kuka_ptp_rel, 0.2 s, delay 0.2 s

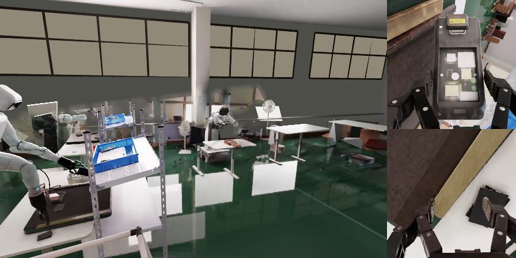R joints 86 -50 -98 69 -92 -50 80, 350 -241 68, 2 17 -98, 63 -77 -12, 67. L joints -26 54 -8 -48 60 50 -94, 491 319 163, 82 -36 -45, 52 13 85, 70. Camera 898 -1632 938, 32 92 -21, 95 -33 0

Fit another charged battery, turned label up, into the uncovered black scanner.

R: PTP_REL {A1 -1.30, A2 -0.41, A3 1.10, A4 -0.97, A5 -3.05, A6 -1.40, A7 5.11}
R: GRIP(66.3)
L: PTP_REL {A1 -2.89, A2 -0.11, A3 4.73, A4 -2.60, A5 6.98, A6 -0.81, A7 13.38}
L: GRIP(44.6)
